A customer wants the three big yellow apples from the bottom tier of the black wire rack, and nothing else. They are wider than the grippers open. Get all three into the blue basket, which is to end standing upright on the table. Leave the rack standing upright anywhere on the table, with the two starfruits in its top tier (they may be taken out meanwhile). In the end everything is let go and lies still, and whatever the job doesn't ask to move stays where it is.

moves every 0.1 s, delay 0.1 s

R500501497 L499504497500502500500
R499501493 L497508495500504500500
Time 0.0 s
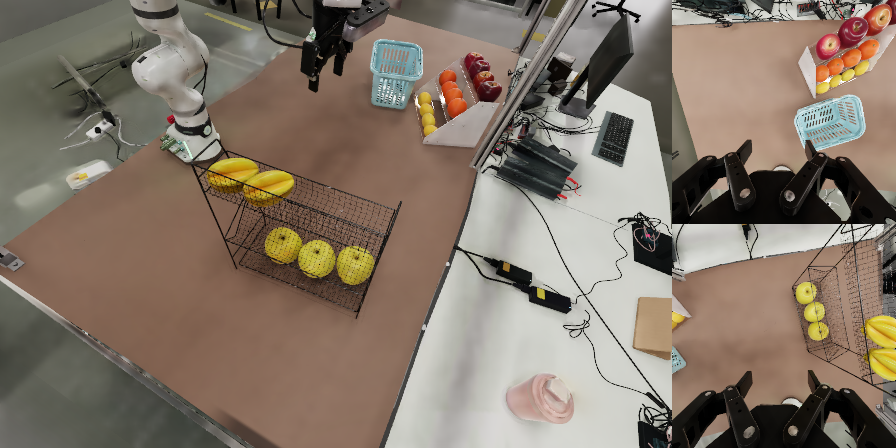C555 R500602413495600502441499419087e404555472 L630601649493600503453500412087e535556705

R499503485500498499491 L494517487499510501494
R498504476500497499491 L492525480498515500494
R498506468499496499489 L489533474497519500493
R498506464499495498500 L487537472497522501500
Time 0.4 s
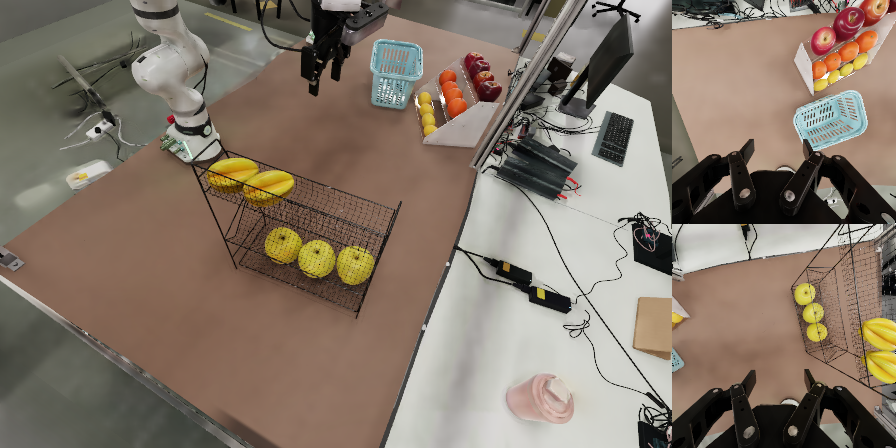C555 R499603409496600502442499419077e405555471 L629606646492600504445499416080e535556704

R500504469499496498500 L487531477497519501500
R501503469500495498500 L487531477497519501500
R502503469500495498500 L487531476496520501500
R503501472500496498500 L488527479496518500500
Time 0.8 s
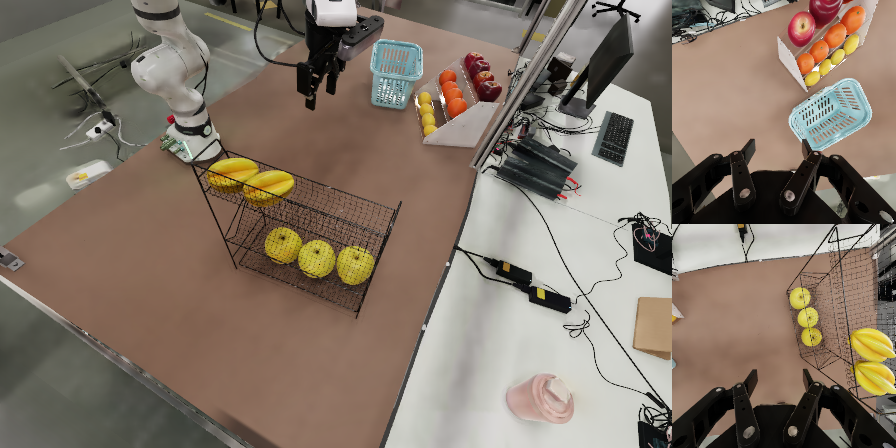C555 R498605400497600501445499417073e406556469 L626617639491600504430497428078e534556703

R504501470500496498492 L487530477496519501494
R504502468500495498492 L486532475496520501494
R505501472500495498494 L488527478496517501500
R505501470500495498496 L487530475496518501500
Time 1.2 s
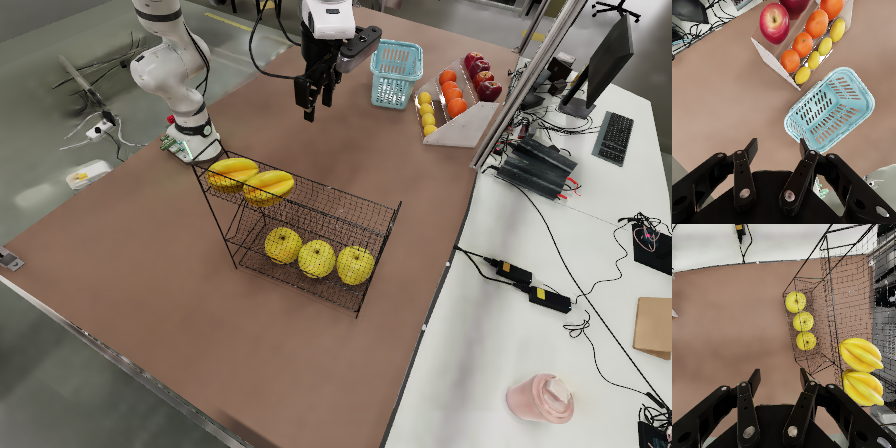C555 R497607393497600500447498415065e407557467 L623625634491600504420495440072e533556702

R505501468500495497495 L487532474495520501500
R505500472500496497500 L489528477496518501500
R504501469501496497500 L488531475496519502495
R504501467501495498500 L488533473496520502495
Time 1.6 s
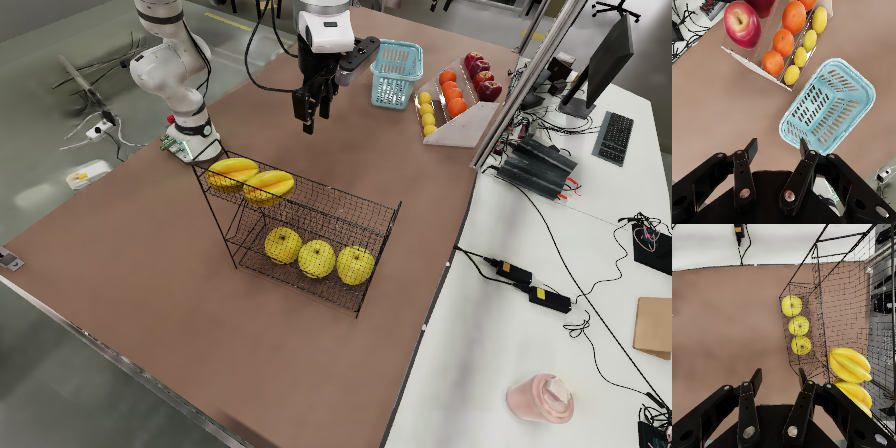C555 R496609385498600499451499413060e410559463 L619635626491600504410493457071e534557701

R505501471500496498500 L490529476496517502500
R505501469500496498492 L489531474496518502500
R505502467500495497492 L488533473496520502500
R505500471500495497494 L489528476496518501500
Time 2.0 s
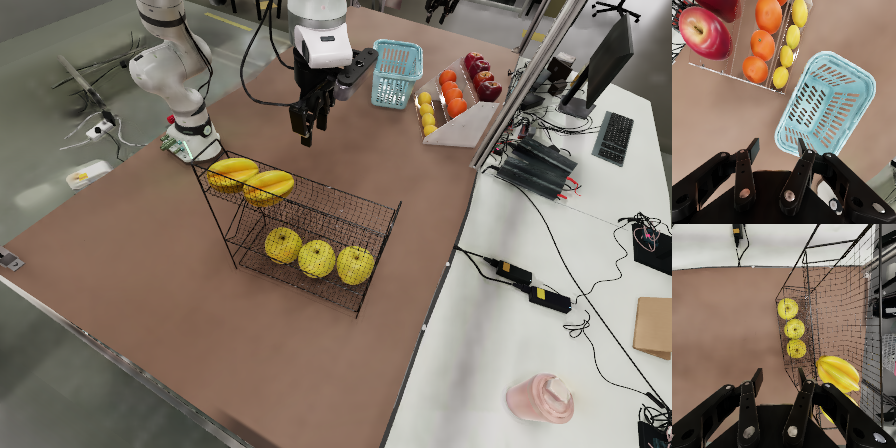C555 R495610377499600499453499411055e413561460 L616644620490599503404491474066e536558698

R504501468500495497500 L489530475496518501494
R504501469500496498495 L490528476496518501494
R505500470500496498495 L490527477497517501500
R506499478500497498500 L493519483497513501500
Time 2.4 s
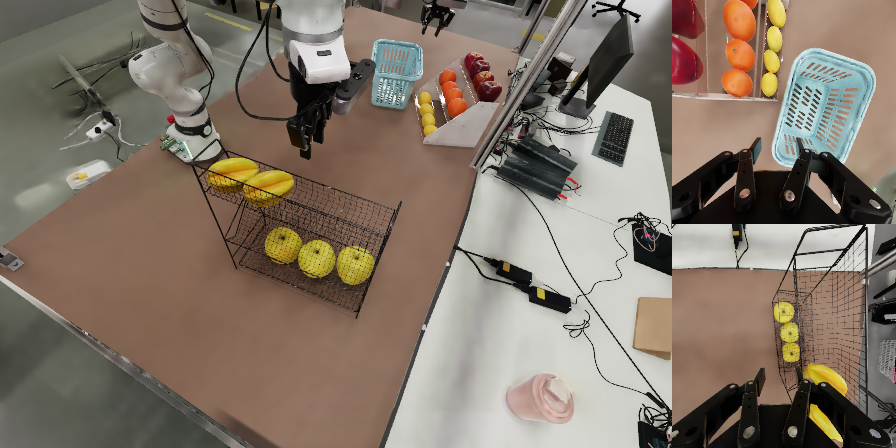C555 R495612369501600499457499410049e415563456 L613653613489599503401489492060e538560695

R505499481500497498500 L495517486498511501500
R504498484500497498500 L496514488498510500500
R504497485500497498500 L497513488498510500500
R503497486500497498500 L497512489498509500500
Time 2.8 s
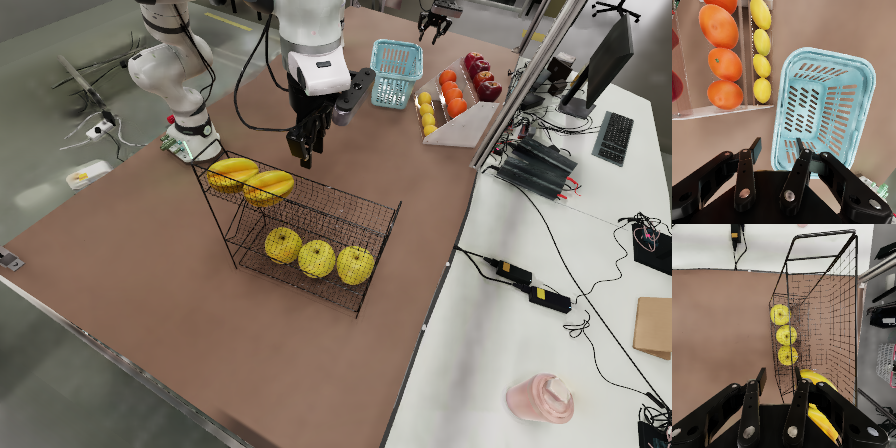C555 R495613364501600499458499409047e417565453 L611659609488599502401488502060e540561693

R503497487 L497510490499508500500
R504497489 L498508492499507499500
R504497489 L499507492499506499500
R503497490 L499507492499506499500
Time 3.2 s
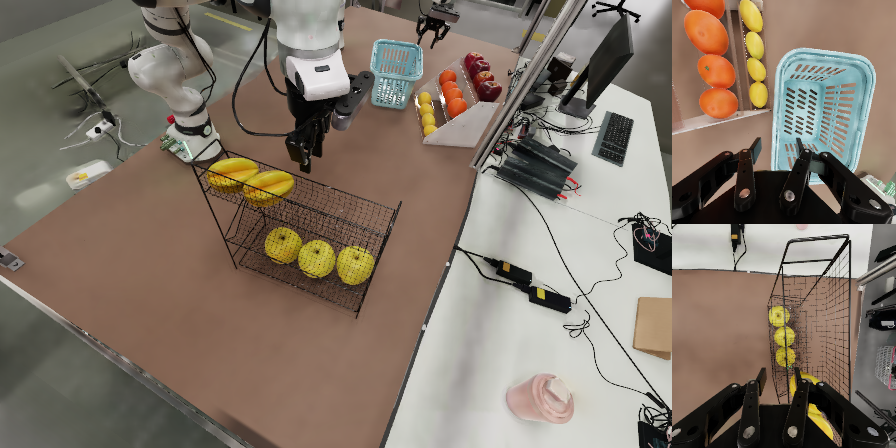C555 R495613361502600498459499409047e417566451 L610662607487599502401487508060e541562692

R503498490501498499500 L499508492499506499500
R502497491 L500507494499506499500
R502497494 L500505495499505499500
R502496496 L501503497500503499500
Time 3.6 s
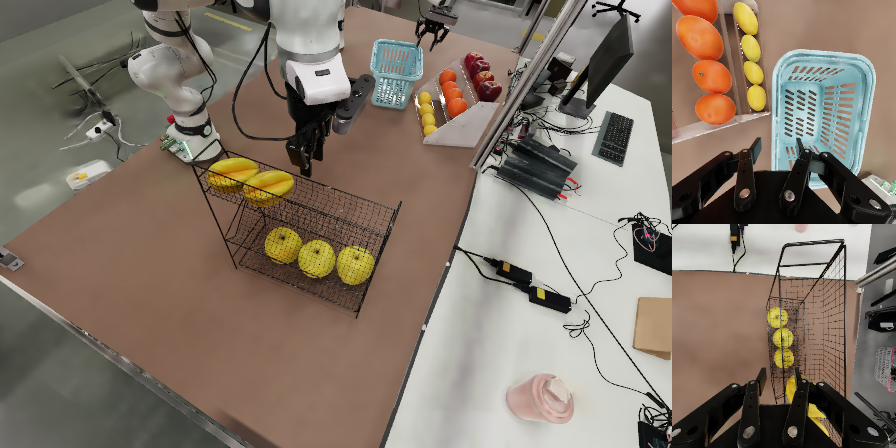C555 R495613359503600498460499408047e418568450 L609663606487599502402486511060e542563691

R501496498 L501501498
R501496499 L501500498
R501496499 L501500498
R500496499 L502500498
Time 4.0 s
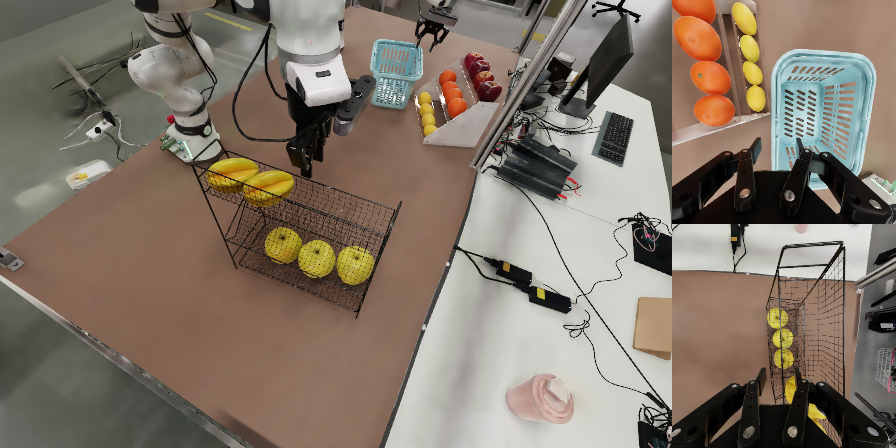C555 R495613358503600498460499408047e419568449 L609664605486599502402486512060e542563691

R500498498 L502500499
hold
hold
hold
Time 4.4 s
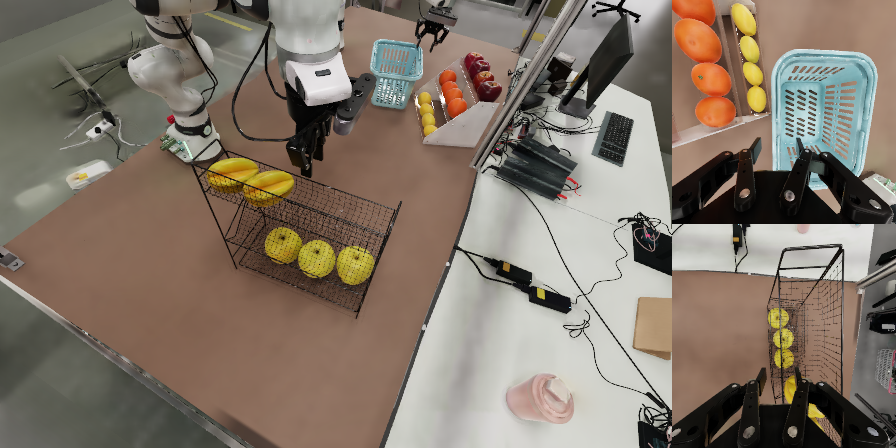C555 R495613358503600499461500408047e419569448 L609664605488599502402487514060e542563691

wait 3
R498503502 L501504499
R497506502500499501500 L501509498
R495515502500499502491 L500518497500501500492
R493523502501499503491 L500526496500501500492
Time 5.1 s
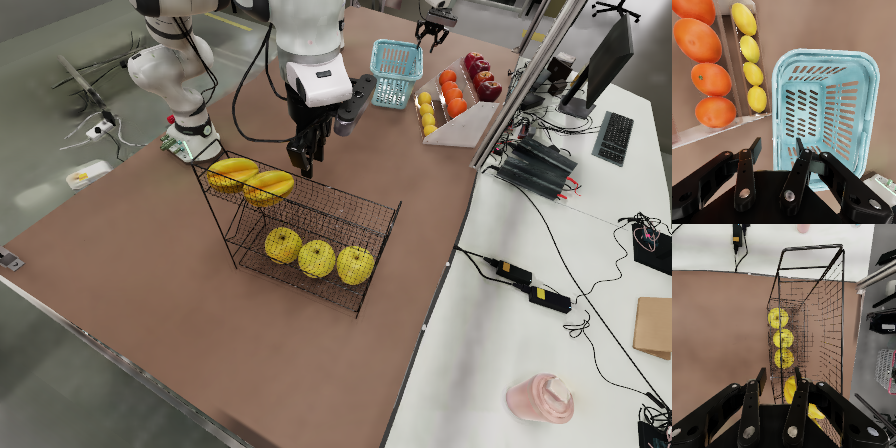C555 R495613358503600499461500408047e420570447 L609665605488599502402488514060e542563691

R493531502500499503486 L499534497500501500486
R494535501499499502493 L498539498500500500492
R496533500498499502495 L497536500500500500494
R496530502 L497532501
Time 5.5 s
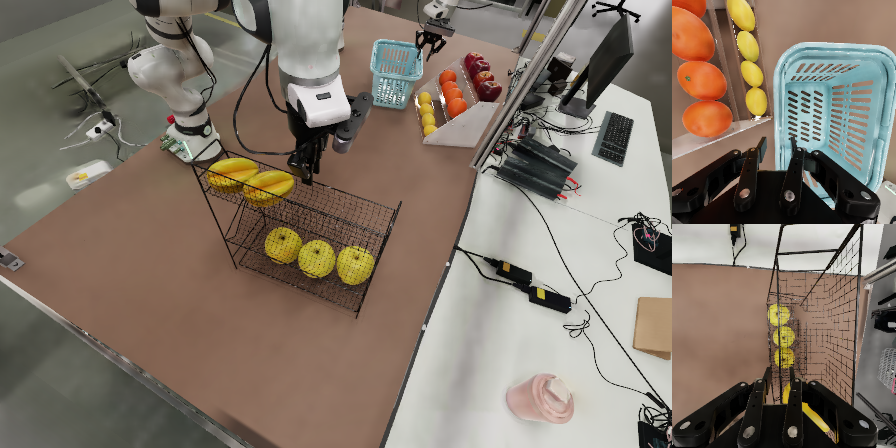C555 R494621358501600502462502408031e420570447 L610675603488599502402488515043e545566688

R496522504 L497523502
R496515505 L497515503
R495508505497499501469 L498507503500499500460
R495503505497499501469 L498503503500499500460
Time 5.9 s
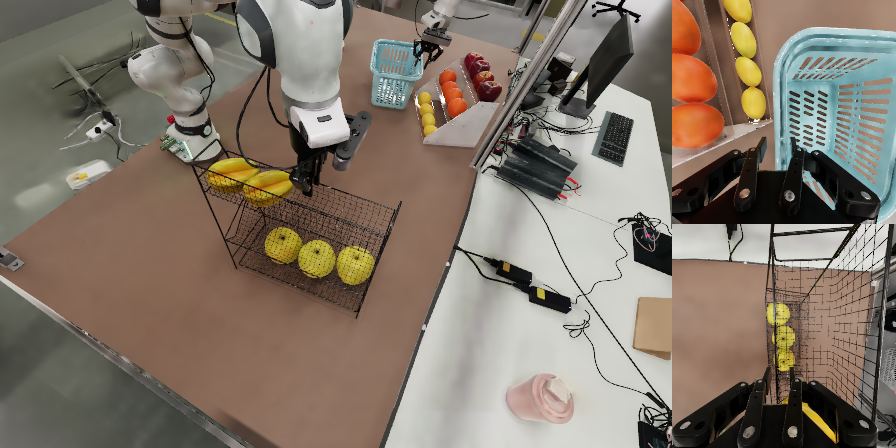C555 R495627357500600503462502408031e420570448 L610682603487599502402487515044e548568687

R495501505497499501472 L498500504500499499460
R495500505497499501481 L498500504500499499470
R495501504497500501490 L498500504500499499479
R494501502497500501495 L498500504500499500480
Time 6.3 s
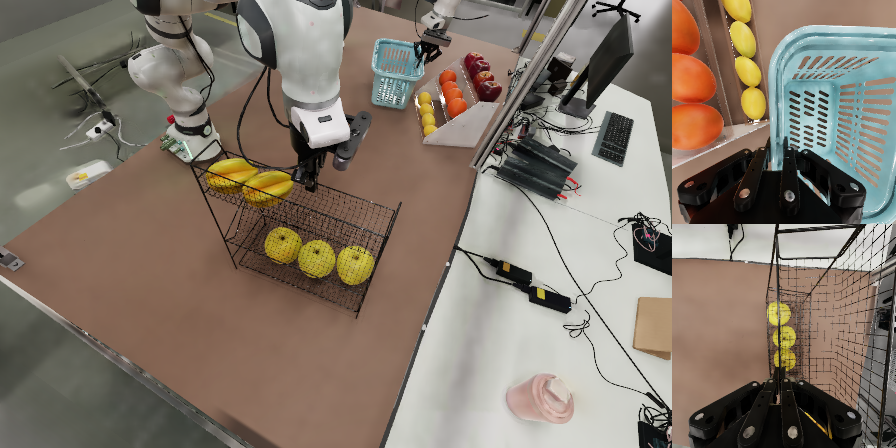C555 R495628358500600503462503407005e419569448 L610682603487599502402487515021e548568687

R494501502497500501495 L498500504500499500480
R494501501498500501495 L498500504
R493501501 L498500504
R493501501 L498500504
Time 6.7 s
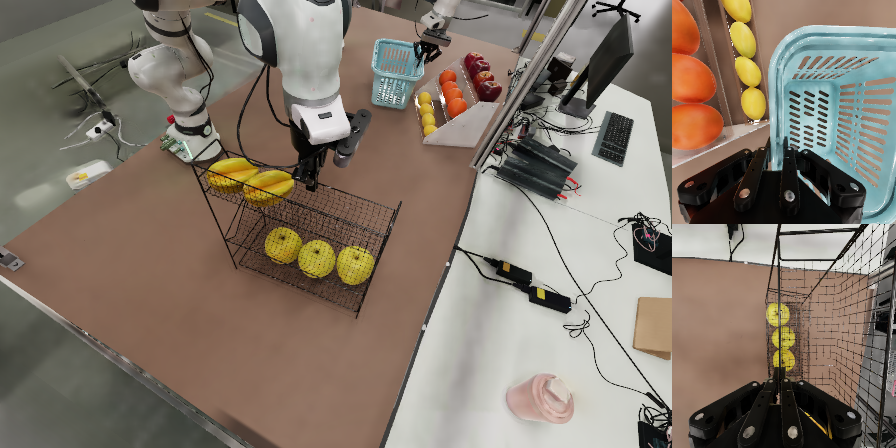C555 R495628358501600500463501407005e418568450 L610682603488599501402488516021e548568687

R494501501 L499500504
R494501500 L499500503
R496499500 L499497503
R497496500 L499494502
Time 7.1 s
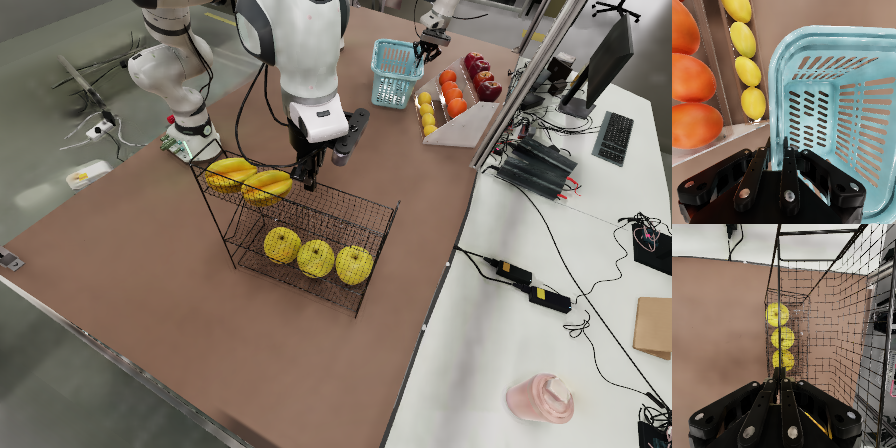C555 R494628358501600499463500407005e418567451 L610682603488599501402488516021e547567687

R497489501 L499486502
R497483501 L499478501
R498477501 L498470500
R500471500 L496463499
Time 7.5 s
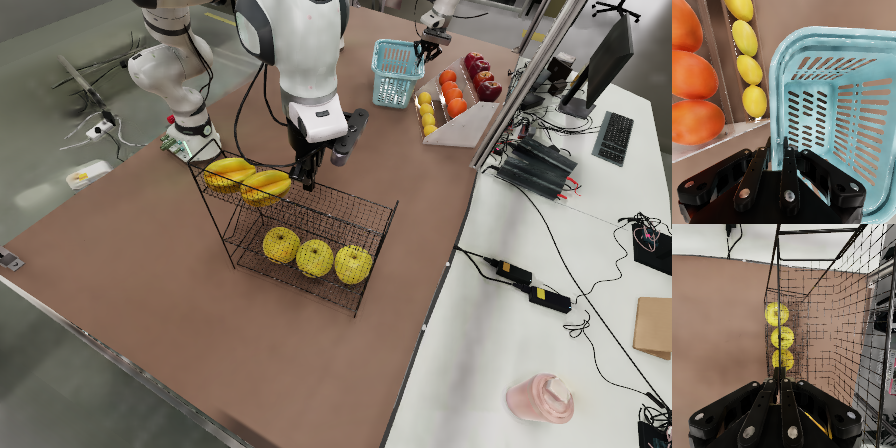C555 R493628358499600500463499407005e417567451 L610681604489599501402489515021e547567688

R503469500 L495465498
R507468499 L495468497
R510471498 L496476496
R512475497499500497495 L496482495
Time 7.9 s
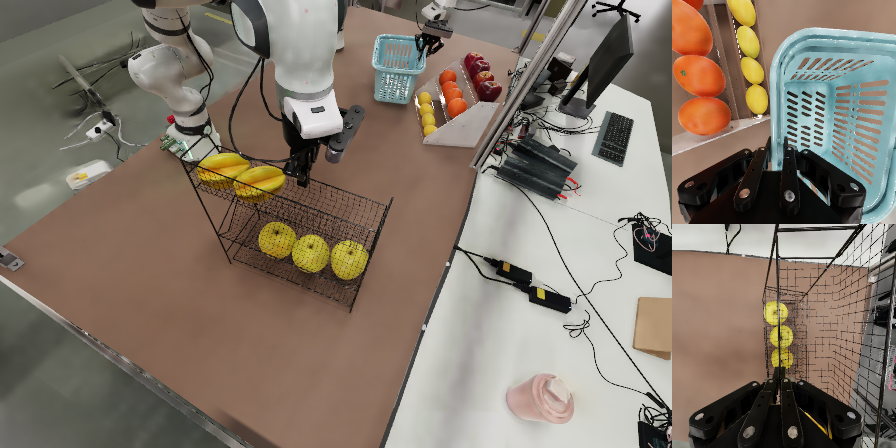C555 R490625359498600501462500407005e417567451 L610675605490599502402490515020e544565689

R512478497 L496486494
R511480497 L496488494
R511480497 L497489494
R511480497 L498493494
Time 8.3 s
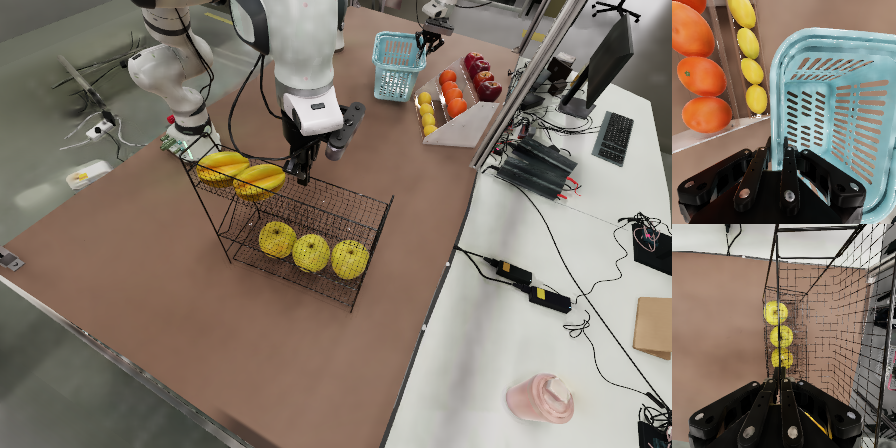C555 R490624359498600501462500407005e417567450 L610673605489599502402489514020e544564690

R512480497 L498497495
R513481495498500497495 L499501497
R514481494497500496495 L500503499
R513482495497500496495 L501504500
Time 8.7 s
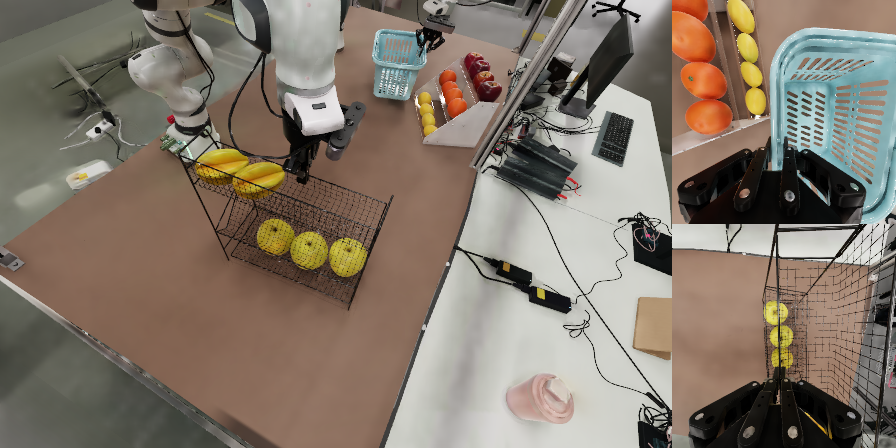C555 R490624360496600502462501407005e418568450 L609670604488599502402488515020e544564689

R510484497498500496495 L501503500
R507488499499500497495 L501502499
R503494500 L501501499
hold
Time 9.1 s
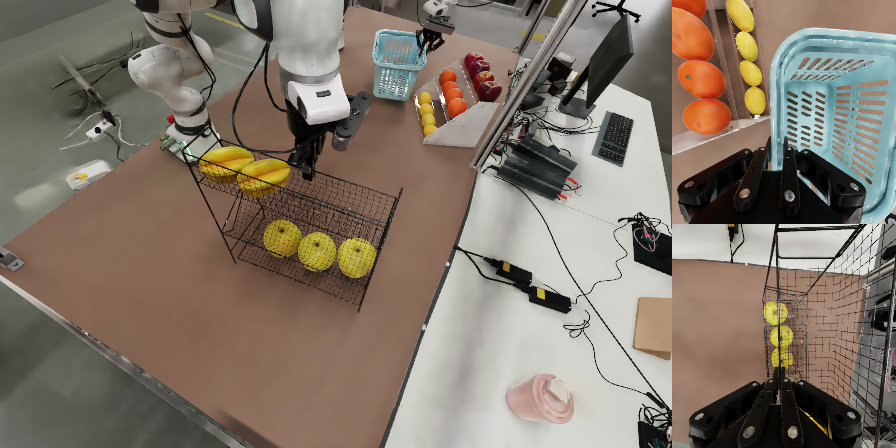C555 R493620358499600500462500407005e419568449 L609671604487599502402487515020e544565689

R499503500
R499504500
R499502500
hold
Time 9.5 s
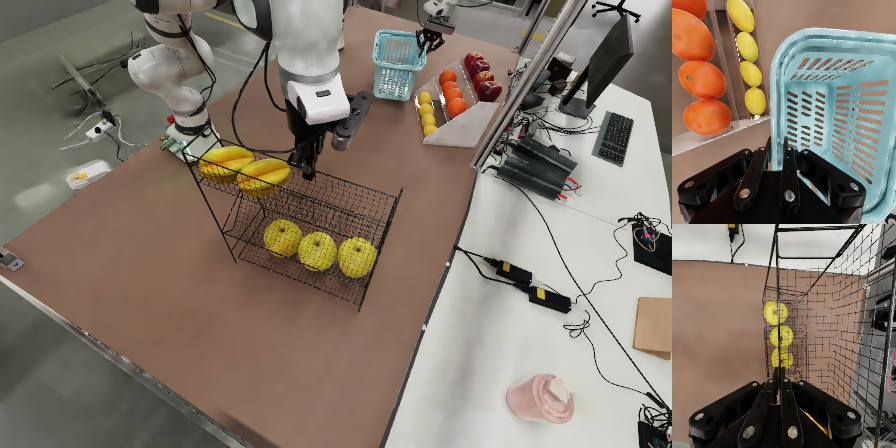C555 R494620358500600500462500407005e419568449 L609671604487599502402487515020e544565689

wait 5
R500499503499498500495 L499498503500498498490
R501499505499496500495 L497495506500496497490
R503499509499491500495 L491488514500491495490
R503500513499486501495 L486481523500487492490
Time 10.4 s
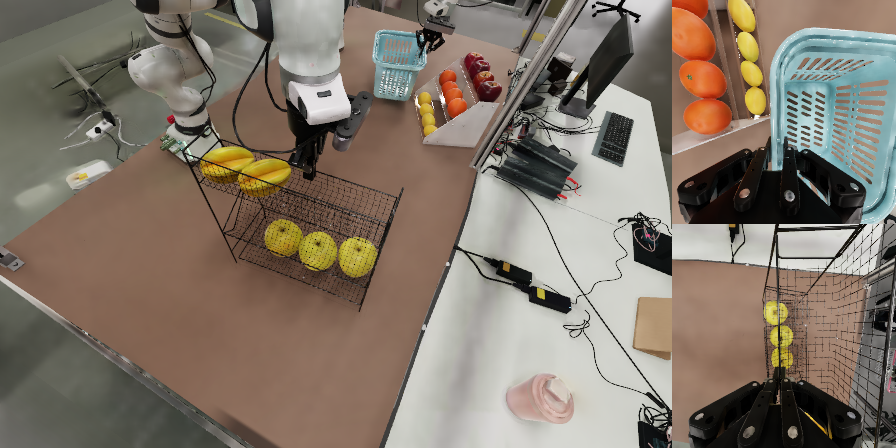C555 R494619359500600500463500407005e419568449 L609671604487599502402487513020e543564690

R503500521498482502495 L480474533500482490490
R503501527498479502495 L476469541500480488490
R500502524497482503495 L478474538500483489490
R500503531497481502495 L477475540500483488490
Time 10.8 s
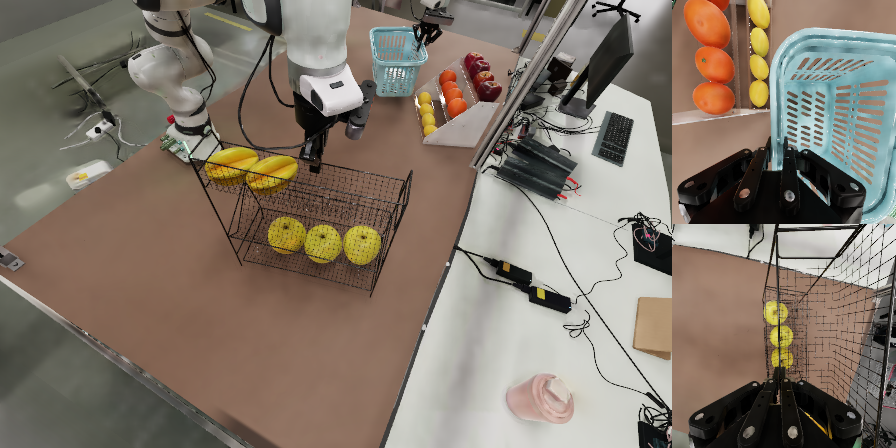C555 R497619364500600501478501403005e418567451 L605665609493600500400493497020e536559695

R500503537496480502495 L477477540500482487490
R498504533496483502495 L482483535501485488490
R498504538497483502495 L481485531502486487490
R498504542497482502495 L480486527503486485490
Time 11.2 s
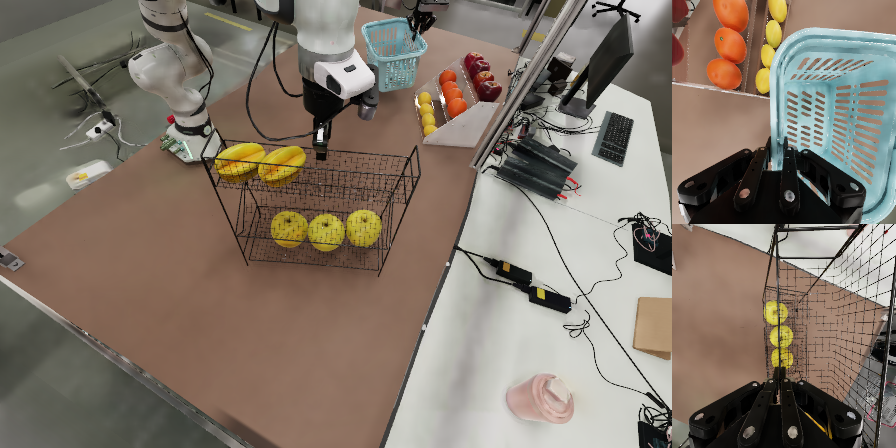C555 R500618374500600501494501400005e416563456 L600658617501600501402501480020e524554703

R498504542497482501495 L480487523503487485490
R498504544497482501495 L478488521504487484490
R499504546496481501495 L477488519505488483490
R498505544496482501495 L479489518505489484490
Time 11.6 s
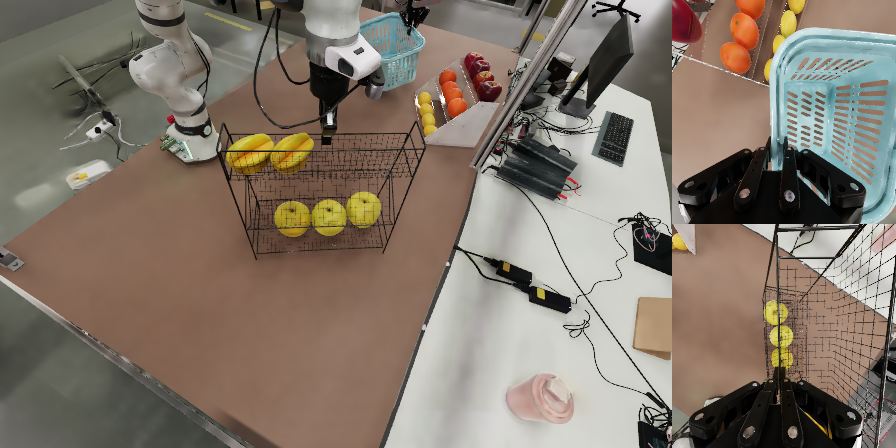C555 R502618386500600501509501400005e412559463 L594655622511599506406513467020e516552707

R498505545496481501495 L478489518506489484490
R498505545496481501495 L478488519506488484490
R498505542496482501495 L480488520507488484490
R499505542496482500495 L479487520507488484490
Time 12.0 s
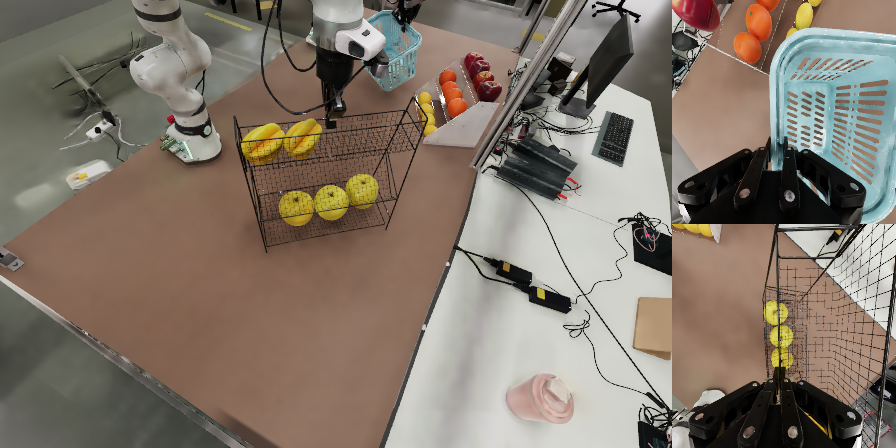C555 R504618401499600501526501403005e407556469 L587653624523596514414527457020e509551710

R500504543496481500495 L479486520507488484490
R500504540496482500495 L480486519507489484490
R500504542496481500495 L481487518508489484490
R500504542496481500495 L482489517508489484490
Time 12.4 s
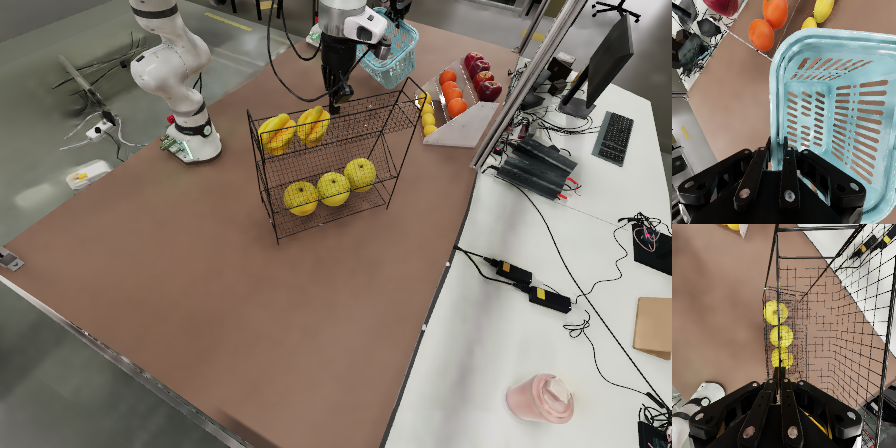C555 R506618415500600501541501409005e403554474 L581650627532592524424540449020e504551711

R500504539496481500495 L484490515508489484490
R501504540496481500495 L486493510509489485490
R501504541496481500495 L488495505510490485490
R502504538497482499495 L491498500510490486490
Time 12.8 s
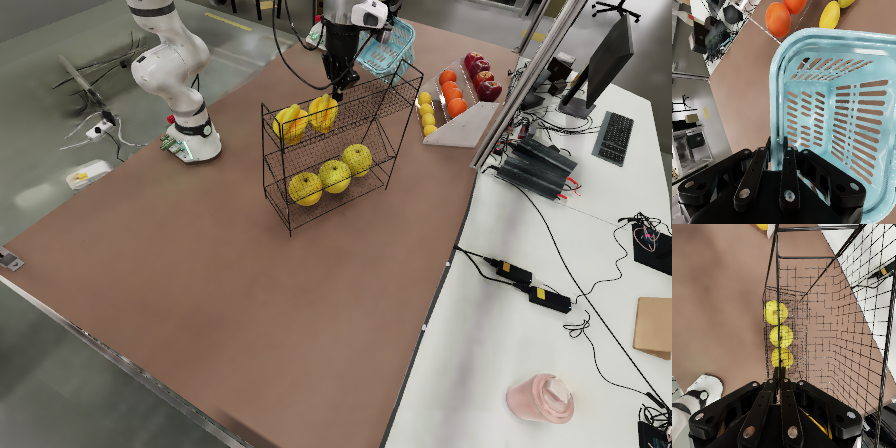C555 R508618428499600500556501417005e400553478 L574648631539584536436554445020e502551710

R502504539497482499495 L493503494511490487490
R503503540497481499495 L494507490512490488490
R503503539497482499495 L495509487512491490490
R504503541497481499495 L495511485512490490490
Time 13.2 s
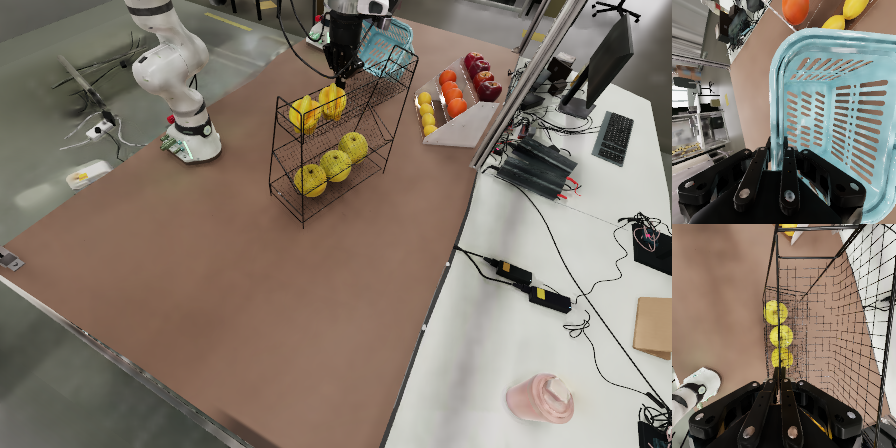C555 R510618440499600500567501426005e398553480 L570649632544576548448565445020e506552705

R505503542497481498495 L494511484513490489490
R505503540498482498495 L494510484512491489490
R505503540498482498495 L494511482513491489490
R505503541498482498495 L493511482513491489490
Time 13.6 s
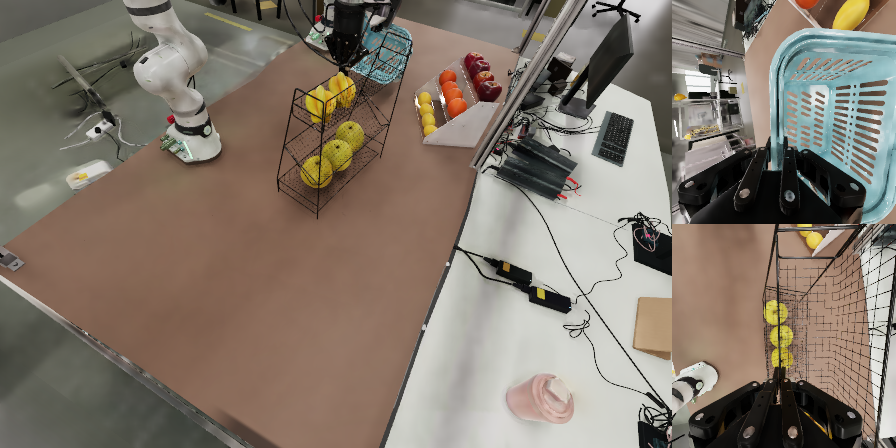C555 R513618455499600499580500440005e396552483 L566652630544564563461577449020e521556692

R505503540498482498495 L494510483512491489490
R506503541499481498495 L495513482512491490490
R506503542499480498495 L496514483513491490490
R505503535499482498495 L498511485512493491490
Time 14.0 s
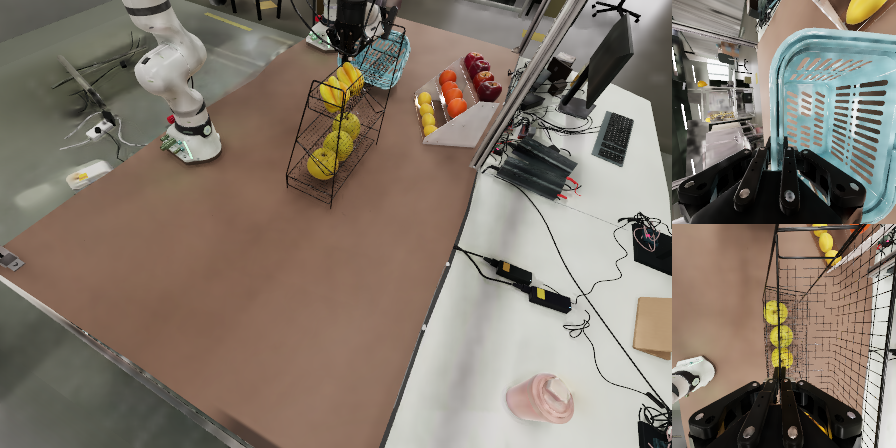C555 R514619467500600499588500452005e396552485 L563656627542554573471584454020e530563680

R505503533499480498495 L499514484512493491490
R506502532499478498495 L500515483512493491490
R505502528500476498495 L501515483511494491490
R505502524500475499495 L502516484510495492490
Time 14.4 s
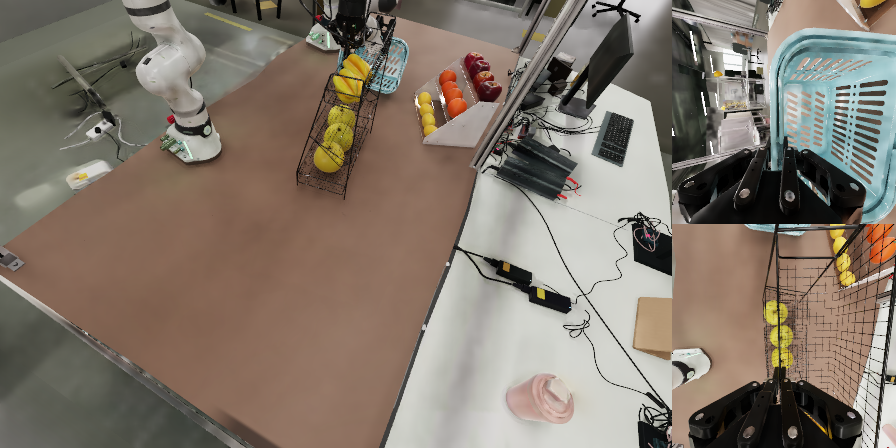C555 R516619480500600498596499471005e396552486 L561661624537542583481591463020e535575667

R506502521500474499495 L502513486508497493490
R506502519500474499495 L503509489506498494490
R507502519500474499495 L503504491504500495490
R508502519500474498495 L504503493503501496490
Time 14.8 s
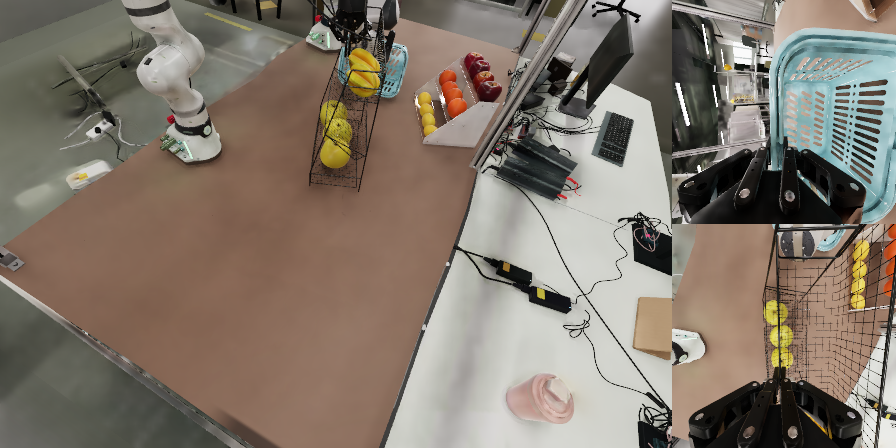C555 R516619487501600498600499495005e396552487 L560666622534535587486594468020e537584659

R509502519501474498495 L504502494502502497532
R509502518501474498495 L504503495502502497532
R509502517501473499495 L504502495500502497531
R509503519501472499495 L503502493498503498522
